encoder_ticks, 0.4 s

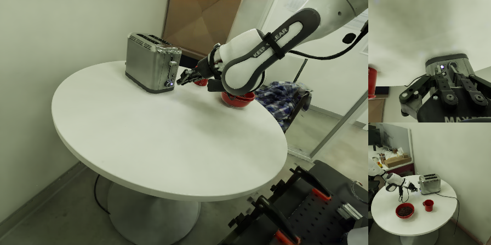R joints -40 53 25 -112 -39 198 7, 715 -68 72, 65 22 -72, -13 97 18, 21. Camera 185 415 356, 57 -61 -55, -60 -77 23
1596,2647,2335,772,1609,4300,2130,21

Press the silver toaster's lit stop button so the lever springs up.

1499,2512,2408,638,1591,4267,2146,80
